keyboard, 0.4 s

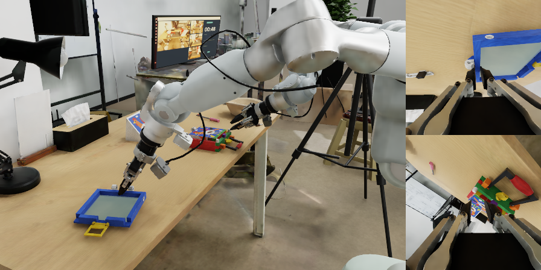R 115 410 1268, -73 56 40, -6 52 -85, 32. L -220 457 834, -51 86 7, -13 0 -99, 11. Camera 484, 0 33 94, 100 0 0

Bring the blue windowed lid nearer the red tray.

R> a3 r5 w19 i7 q5 l5 x1 L> d40 f1 w27 e5 x11
